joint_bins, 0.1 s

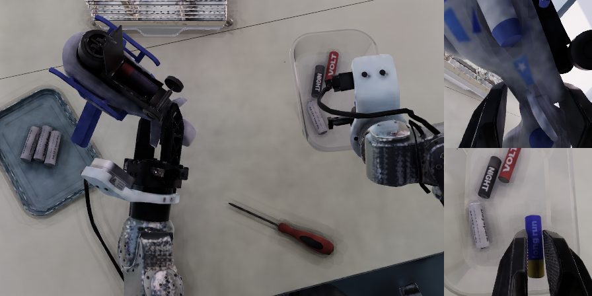R joints -26 -37 8 -12 95 64 -75, 318 -197 52, 60 -21 -77, -14 -98 15, 13. L joints -7 -5 -2 10 -42 -7 -31, 352 65 115, 89 -31 34, -46 -58 67, 40. Camera 87 50 700, 33 -7 -94, -22 -98 0

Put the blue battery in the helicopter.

123 126 127 125 134 133 134 0 128 128 128 128 128 128 128 0
